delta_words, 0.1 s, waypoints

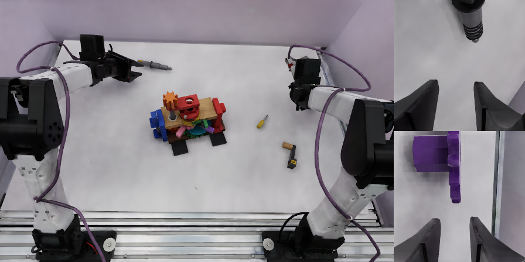R 434 641 454, 57 63 52, 74 -68 1, 22. L -195 631 576, 35 63 69, 27 -77 57, 28. Camera 704, 3 89 46, 100 -3 0

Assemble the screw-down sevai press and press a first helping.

R left 1 away 1 tipaway 0 close 1 L left 8 down 8 away 30 tipnear 3 ccw 5 tipright 2 close 1
